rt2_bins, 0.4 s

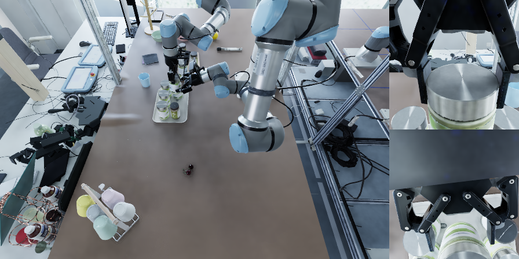R 526 208 234, 0 0 -100, 11 99 0, 65. L 519 208 179, 91 1 -42, 1 -100 0, 86. Camera 363 1110 1018, 3 -57 -82, -100 -4 -1

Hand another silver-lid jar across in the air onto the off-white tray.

0 128 128 128 128 128 128 183 128 128 128 128 128 128 120
